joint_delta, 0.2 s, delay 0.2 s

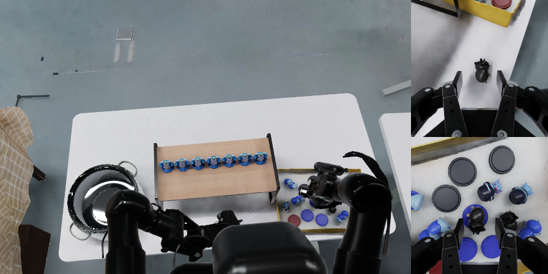R joints 99 -16 -69 84 4 5 -19, 365 -321 52, 15 -22 -96, -30 -94 16, 47. L joints -71 4 28 -99 88 -2 33, 258 -51 49, 28 -56 -78, -89 -45 0, 53. Camera 10 48 1278, 44 3 -90, 1 -100 -2

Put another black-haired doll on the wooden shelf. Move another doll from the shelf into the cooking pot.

R460513504466499495509497 L561456477587539481480496
